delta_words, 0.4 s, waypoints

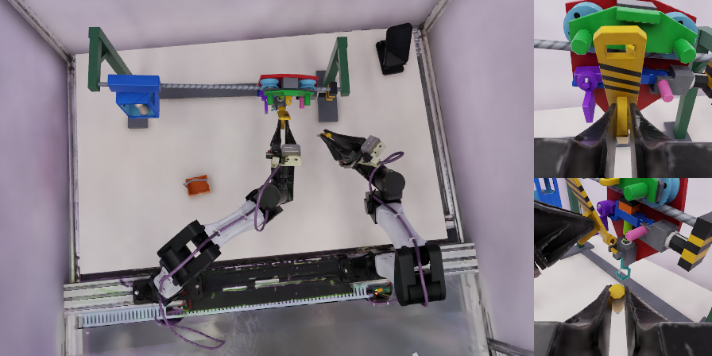R 161 1124 326, -76 -26 59, 62 -1 79, 12. L 48 1094 354, 2 -29 96, 100 3 -1, 10. Camera 1391, 1 98 19, 100 -1 0

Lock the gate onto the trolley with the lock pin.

R right 0 tipaway 0 close 12 L right 1 down 5 away 1 tipnear 1 tipleft 1 close 10
